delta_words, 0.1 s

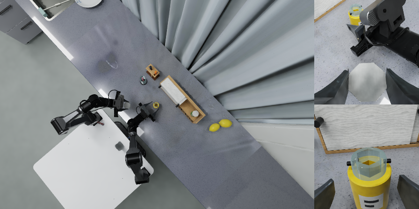R -23 1257 110, 74 24 63, 65 2 -76, 67. L -209 1149 107, 71 71 -5, -7 0 -100, 43. Camera 1299, 0 100 10, 100 0 0

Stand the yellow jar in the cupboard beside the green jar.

R right 12 down 10 away 6 tipnear 1 cw 1 open 1 L right 0 close 43
